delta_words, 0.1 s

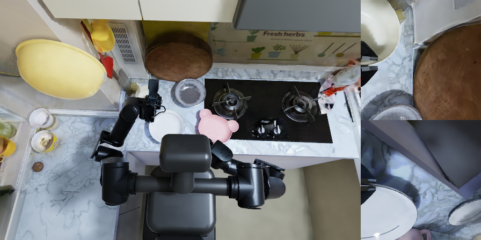R -32 1125 267, -68 66 31, -35 -67 65, 5. L -135 1018 489, -1 71 70, 99 10 -8, 8. Camera 1172, 0 95 33, 100 0 0

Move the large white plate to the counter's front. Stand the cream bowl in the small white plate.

R right 8 down 14 near 25 tipnear 1 ccw 4 close 5 L left 32 up 6 near 57 cw 6 tipleft 1 close 8
